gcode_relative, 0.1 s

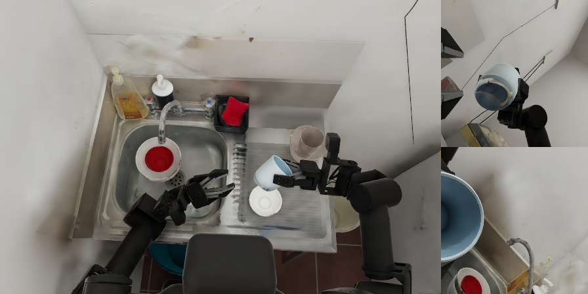R 388 -121 370, 4 100 2, 73 -1 -68, 79. L 372 6 313, 33 -89 33, -66 -46 -59, 38. Camera 43 15 1332, 39 2 -92, 6 -100 1

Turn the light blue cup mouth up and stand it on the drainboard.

T1 G91 G1 X-1.1 Y2.3 Z-0.9 A0.4 B0.6 C0.3 S37.3
T2 G91 G1 X-1.1 Y-1.1 Z2.0 A-0.1 B-0.2 C-0.1 S38.5
